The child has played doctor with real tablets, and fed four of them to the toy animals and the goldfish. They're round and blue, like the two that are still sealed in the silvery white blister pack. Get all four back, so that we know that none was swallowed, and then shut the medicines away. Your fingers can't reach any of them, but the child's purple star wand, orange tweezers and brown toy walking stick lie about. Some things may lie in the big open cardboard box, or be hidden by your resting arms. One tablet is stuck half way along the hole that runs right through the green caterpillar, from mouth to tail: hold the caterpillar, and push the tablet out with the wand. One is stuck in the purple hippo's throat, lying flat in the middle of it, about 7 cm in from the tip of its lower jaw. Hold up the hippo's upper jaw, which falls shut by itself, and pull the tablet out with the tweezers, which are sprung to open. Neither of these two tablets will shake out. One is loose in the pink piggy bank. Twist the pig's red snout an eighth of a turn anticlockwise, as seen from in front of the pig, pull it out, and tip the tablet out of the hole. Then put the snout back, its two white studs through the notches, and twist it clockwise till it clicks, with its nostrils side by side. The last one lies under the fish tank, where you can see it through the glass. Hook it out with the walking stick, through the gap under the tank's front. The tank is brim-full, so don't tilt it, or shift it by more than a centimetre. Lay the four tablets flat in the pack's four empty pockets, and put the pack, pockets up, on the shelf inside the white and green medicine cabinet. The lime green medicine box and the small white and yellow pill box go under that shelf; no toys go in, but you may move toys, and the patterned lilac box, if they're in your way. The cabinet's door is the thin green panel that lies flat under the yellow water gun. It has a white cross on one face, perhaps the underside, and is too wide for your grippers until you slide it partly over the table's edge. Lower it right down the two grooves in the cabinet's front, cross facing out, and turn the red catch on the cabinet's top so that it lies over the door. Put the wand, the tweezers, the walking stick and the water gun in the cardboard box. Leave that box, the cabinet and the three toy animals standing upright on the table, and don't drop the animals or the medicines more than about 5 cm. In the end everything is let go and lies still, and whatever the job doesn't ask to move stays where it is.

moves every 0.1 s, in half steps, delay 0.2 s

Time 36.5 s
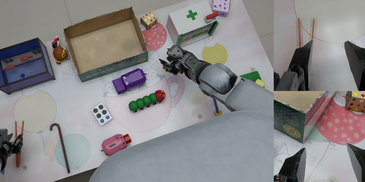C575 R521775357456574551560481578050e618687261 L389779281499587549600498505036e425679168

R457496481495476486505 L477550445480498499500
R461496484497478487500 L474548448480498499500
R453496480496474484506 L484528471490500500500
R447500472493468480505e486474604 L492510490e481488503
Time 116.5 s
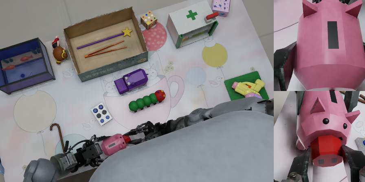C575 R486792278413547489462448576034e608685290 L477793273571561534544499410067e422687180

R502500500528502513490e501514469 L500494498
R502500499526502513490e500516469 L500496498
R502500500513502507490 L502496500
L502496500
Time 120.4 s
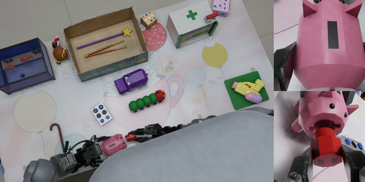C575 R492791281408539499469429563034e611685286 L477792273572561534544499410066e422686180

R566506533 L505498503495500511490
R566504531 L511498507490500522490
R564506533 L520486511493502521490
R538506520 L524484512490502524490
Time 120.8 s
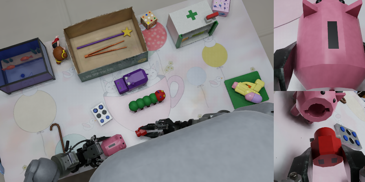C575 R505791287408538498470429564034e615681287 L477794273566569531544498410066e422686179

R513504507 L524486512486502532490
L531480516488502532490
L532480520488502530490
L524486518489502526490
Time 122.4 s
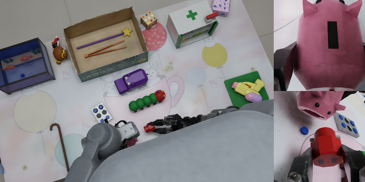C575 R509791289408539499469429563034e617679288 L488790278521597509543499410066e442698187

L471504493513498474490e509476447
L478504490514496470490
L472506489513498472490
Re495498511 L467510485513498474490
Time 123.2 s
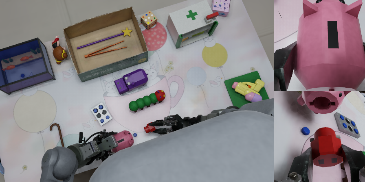C575 R509791289408539498469429563034e617679289 L482791275559576527543499410066e439691175

L477510492508500484490
L479508495511500482490
L475510494508498484490
L479508495502498490490
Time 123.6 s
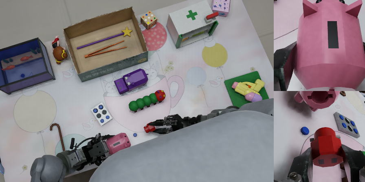C575 R509791289408539499469429563034e617679289 L480791273569565532543499410066e437691176

L486506499
L491500504
L495500505
L495500505
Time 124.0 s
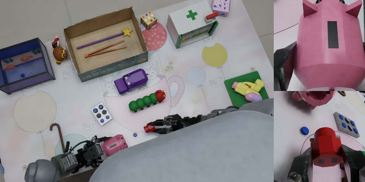C575 R509791289408539499469429563034e617679289 L478793272572561533543498410066e436691177

L495498503
L495498503
L495498503
L495498503
L495498503
L495498503
L495498503
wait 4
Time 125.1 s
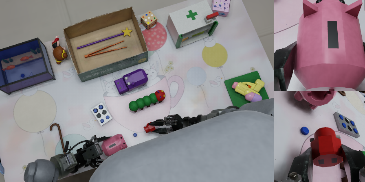C575 R509791289408539499469429563034e616679289 L477792272572561534544498410066e436691177

R474500487
R451500475
R453496474
R461496474
R470500480
R465496477
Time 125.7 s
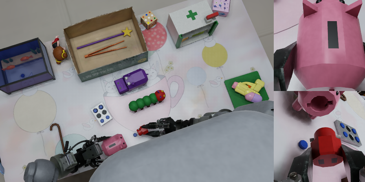C575 R502792286408540499469429563034e614682289 L477792273572561534544498410066e436691177

R469496482
R480498489
R484500490
R486500490
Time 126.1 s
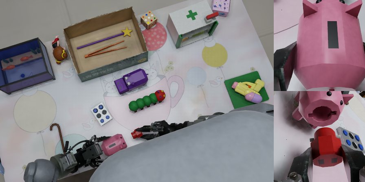C575 R496792283408539499469429563034e612684288 L477792273572561534544498410066e436691177

R484500490
R486498490
R484498490
R484498490
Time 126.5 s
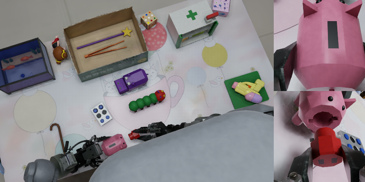C575 R494792282408539499469429563034e611685288 L477792273572561534544498410066e436691177

R490498491
R497498495
hold
hold
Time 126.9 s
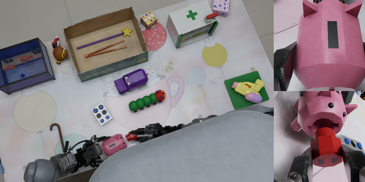C575 R492792281408539499469429563034e610685287 L477792273572561534544498410066e436691177

hold
R495500495
R491500494
R489500493
R489498493
R489500493
R489500493
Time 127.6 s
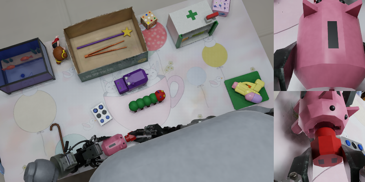C575 R491792280408539499469429563034e609686287 L477792273572561534544498410066e436691177

R493500496
hold
hold
hold
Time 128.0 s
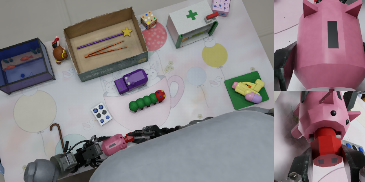C575 R489792279408539499469429563034e609686287 L477792273572561534544498410066e436691177

R495500497
R489500495
R485500492
R486498490 L504500499
R490498491 L506500500
R497500497 L504500499
hold
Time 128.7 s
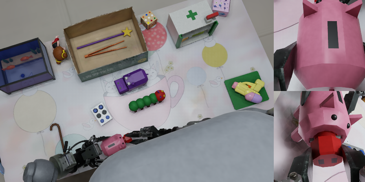C575 R487792278408539499469429563034e608687287 L477792273571561534544499410066e436691177

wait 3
R500500500489500495490
R500500500480500491490
R500498502476498488490
R501498502476498488490
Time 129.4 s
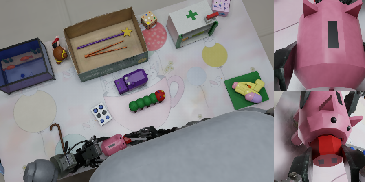C575 R486792278409542496467435569034e608687287 L477793272571562533543498410066e436691177

R501496504476498488490
R501498504476500488490
R501498504478498488490
R503498503478498488490
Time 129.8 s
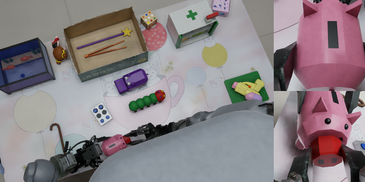C575 R486792278413548487462453579034e609684291 L477793272571561534544498410066e436691177

R503498505477498486490
R503498505477500486490
R503498505476500488490
R503498505476498488490
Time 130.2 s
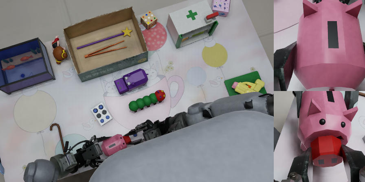C575 R486792278418553478458471586034e608683294 L477793272572561534544498410066e436691177

R500500506478498488490
R499502504478498488490e490504506
R501502504476500488490e489506503
R501500504476500488490
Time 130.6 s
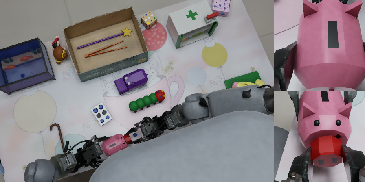C575 R487791278422555469456488589034e606682297 L478792273572561534544499410066e436691177

R501502504487500493490
R499502504
hold
hold
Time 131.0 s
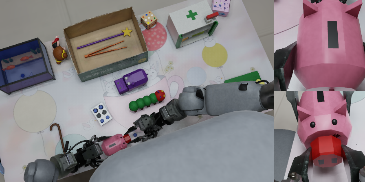C575 R487791278426555462456502590034e604683297 L477792273572561534544499410066e436691177

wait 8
R501500502500500500518
R501500502500500500518
R501500502500500500515
R500500500500498500506
hold
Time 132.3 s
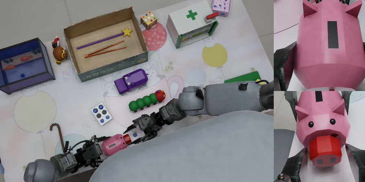C575 R487791278426555462456503590049e604683298 L477792272572561534544498410066e436691177

hold
R499498496
R512480503
R520468509
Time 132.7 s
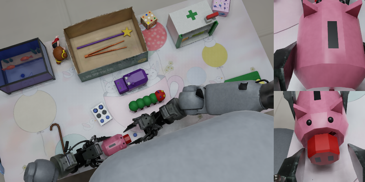C575 R487792279426556462456503590050e605682298 L477792272572561534544498410066e436691177

R522468512
R516470508 L496502499
R511472505 L492504498
R511476507 L490504498
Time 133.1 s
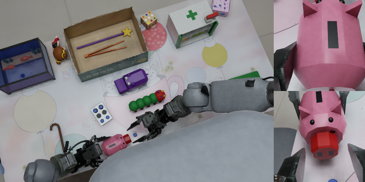C575 R491787280426556462456503590050e608679299 L477793272572561534544498410066e436691177

R509480506 L490504500
R507482506 L492504500
R505484503 L494502500
R503486503 L496500501
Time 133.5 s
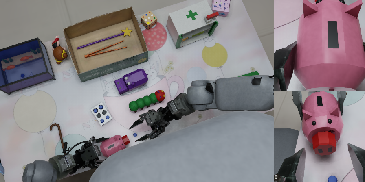C575 R493783281426556462456503590050e612676299 L476794271572561533544498410066e435691177

R502492500 L496504501
R498496500 L496510501
R498496500 L498508501502500500516
R498496500 L501502502502500500516
